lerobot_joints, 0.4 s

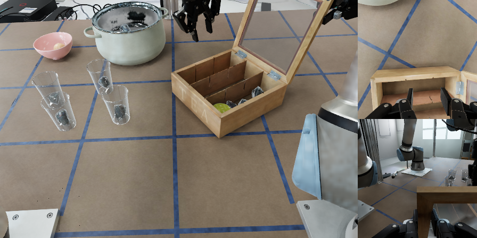R joints 58 -59 80 -40 -65 -172, 463 -367 239, -50 82 -29, 86 52 0, 24. L joints -117 -117 -87 -56 83 -59, 544 -91 166, 10 -18 -98, 50 -84 21, 47. Camera -146 -13 534, 70 0 -71, -3 -100 -3
{"right_j1.pos": 57.8, "right_j2.pos": -59.0, "right_j3.pos": 79.5, "right_j4.pos": -39.6, "right_j5.pos": -64.7, "right_j6.pos": -171.9, "right_grip.pos": 27, "left_j1.pos": -117.4, "left_j2.pos": -116.7, "left_j3.pos": -87.1, "left_j4.pos": -56.0, "left_j5.pos": 83.4, "left_j6.pos": -59.0, "left_grip.pos": 53}

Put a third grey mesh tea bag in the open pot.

{"right_j1.pos": 57.8, "right_j2.pos": -59.0, "right_j3.pos": 79.5, "right_j4.pos": -39.6, "right_j5.pos": -64.7, "right_j6.pos": -171.9, "right_grip.pos": 0, "left_j1.pos": -130.9, "left_j2.pos": -117.4, "left_j3.pos": -92.4, "left_j4.pos": -43.4, "left_j5.pos": 84.0, "left_j6.pos": -72.8, "left_grip.pos": 53}
